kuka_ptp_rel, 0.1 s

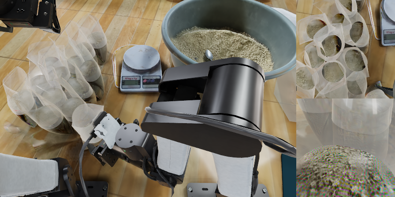R joints 70 111 16 76 9 3, 153 148 40, 46 83 -32, 87 -49 1, 68. L joints 12 76 98 -84 5 12, 270 241 308, 46 1 -89, -2 -100 -2, 98. Camera -80 -6 545, 58 1 -81, 2 -100 -1

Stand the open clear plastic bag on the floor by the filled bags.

R: PTP_REL {A1 0.05, A2 0.02, A3 0.00, A4 0.02, A5 0.05, A6 0.02}
R: GRIP(63.0)
